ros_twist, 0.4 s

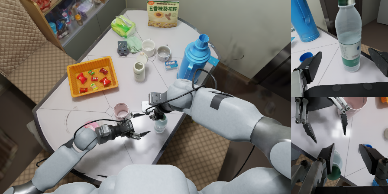R 364 -5 237, 13 28 -95, 98 10 16, 46. L 338 9 136, 36 -86 -37, -93 -36 -7, 82. Camera 76 17 1147, 37 0 -93, 3 -100 1

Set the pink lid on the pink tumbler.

right_twist: {linear: {x: 0.041, y: 0.217, z: -0.034}, angular: {x: 0.99, y: -0.52, z: -0.13}}
right_gripper: {position: 0.087}
left_twist: {linear: {x: 0.062, y: 0.257, z: 0.032}, angular: {x: 0.77, y: -0.13, z: -0.13}}
left_gripper: {position: 0.100}
